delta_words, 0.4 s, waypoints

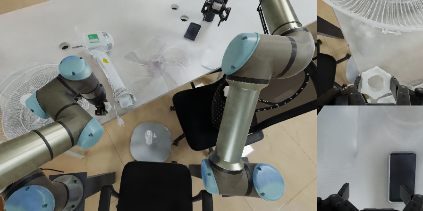R 335 646 777, 0 100 0, -91 0 41, 87. L -225 681 251, 0 100 0, -13 0 99, 53. Camera 767, 4 93 36, 100 -4 0

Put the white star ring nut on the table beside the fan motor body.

R right 1 tipaway 0 open 1 L right 1 up 21 away 2 tipaway 0 close 40
